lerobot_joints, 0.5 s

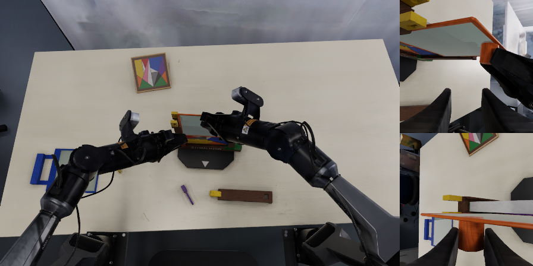R joints 36 79 -63 28 34 33, 284 -20 273, 45 61 -65, -6 -70 -71, 22. L joints -15 67 -44 -68 45 6, 242 58 274, 38 -78 -50, 4 -52 85, 25. Camera 7 6 907, 37 0 -93, -3 -100 -1
{"right_j1.pos": 36.4, "right_j2.pos": 79.3, "right_j3.pos": -62.8, "right_j4.pos": 27.6, "right_j5.pos": 33.8, "right_j6.pos": 33.5, "right_grip.pos": 22, "left_j1.pos": -14.9, "left_j2.pos": 67.1, "left_j3.pos": -44.2, "left_j4.pos": -67.8, "left_j5.pos": 44.7, "left_j6.pos": 6.0, "left_grip.pos": 25}

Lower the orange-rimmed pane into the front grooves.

{"right_j1.pos": 36.3, "right_j2.pos": 79.9, "right_j3.pos": -59.6, "right_j4.pos": 30.8, "right_j5.pos": 30.6, "right_j6.pos": 29.9, "right_grip.pos": 0, "left_j1.pos": -14.9, "left_j2.pos": 67.1, "left_j3.pos": -44.2, "left_j4.pos": -67.8, "left_j5.pos": 44.7, "left_j6.pos": 6.0, "left_grip.pos": 26}
